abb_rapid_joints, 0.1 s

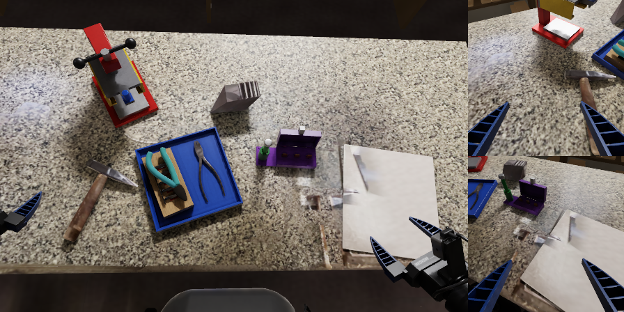R joints 62 -49 -70 -130 57 -59 44, 239 -410 141, 73 32 -60, 41 -91 1, 102. L joints 19 51 57 -122 -88 -78 -66, 336 426 130, 75 -29 -60, -35 -94 1, 102. Camera 156 -12 848, 34 -6 -94, -1 -100 6
T_ROB_R: MoveAbsJ [61.8,-48.6,-70.1,-130.0,56.6,-58.5,43.7], vmax, fine, tool0;
T_ROB_R: g_MoveTo 102.2;
T_ROB_L: MoveAbsJ [19.3,51.0,56.9,-122.2,-87.9,-77.8,-65.5], vmax, fine, tool0;
T_ROB_L: g_MoveTo 102.2;

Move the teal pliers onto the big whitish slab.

T_ROB_R: MoveAbsJ [61.2,-50.5,-68.7,-129.5,56.0,-58.6,44.1], vmax, fine, tool0;
T_ROB_R: g_MoveTo 64.2;
